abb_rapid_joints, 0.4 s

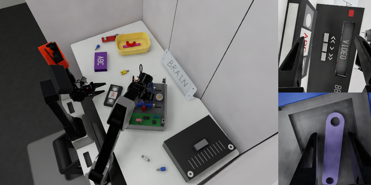R joints 36 137 -117 45 1 -6, 414 -34 56, 30 31 -90, 72 -70 0, 34. L joints -77 104 -20 -32 70 -141, 202 117 83, 96 2 -29, 29 1 96, 64. Camera 107 -571 1157, 23 45 -86, 90 -45 0
T_ROB_R: MoveAbsJ [35.6,137.5,-117.0,44.7,1.1,-6.4], vmax, fine, tool0;
T_ROB_R: g_MoveTo 34.5;
T_ROB_L: MoveAbsJ [-76.8,104.0,-20.0,-32.4,69.9,-141.4], vmax, fine, tool0;
T_ROB_L: g_MoveTo 63.7;

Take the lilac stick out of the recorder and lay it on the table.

T_ROB_R: MoveAbsJ [35.6,137.5,-118.3,46.1,1.2,-6.4], vmax, fine, tool0;
T_ROB_R: g_MoveTo 0.0;
T_ROB_L: MoveAbsJ [-76.8,103.9,-20.0,-32.3,69.9,-141.4], vmax, fine, tool0;
T_ROB_L: g_MoveTo 64.1;
